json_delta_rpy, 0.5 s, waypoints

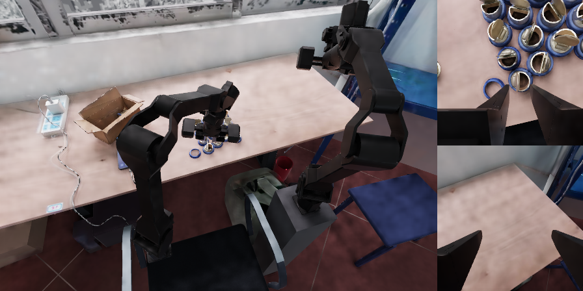R 315 -387 270, 68 -32 -66, -44 -90 -2, 86. L 291 7 66, 31 6 -95, -29 -94 -16, 25. Camera -214 121 658, 61 -18 -77, -29 -96 0

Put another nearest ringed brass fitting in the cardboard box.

{"right": {"position": {"x": 0.0, "y": 0.0, "z": 0.1}}, "left": {"position": {"x": 11.3, "y": 3.2, "z": -26.9}, "rotation": {"roll": 0.2, "pitch": -1.4, "yaw": -3.1}, "grip": 0.00}}
